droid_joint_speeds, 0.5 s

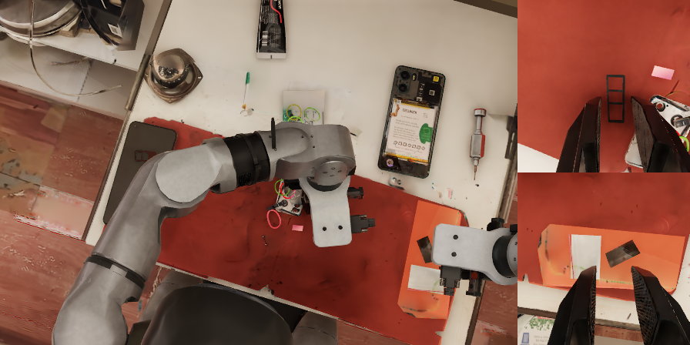R joints -49 -90 54 6 29 -9 75, 225 -233 75, -7 40 -91, 99 15 -1, 24. L joints -90 10 -88 42 -11 -15 -77, 243 -56 16, -26 -10 -96, -40 92 1, 21. Camera 101 -11 932, 18 6 -98, 30 -95 0

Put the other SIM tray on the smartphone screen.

[0.00, 0.00, 0.00, 0.00, 0.00, 0.00, 0.00, 0.71, 0.00, 0.00, -0.02, -0.02, 0.00, 0.02, 0.03, 0.95]
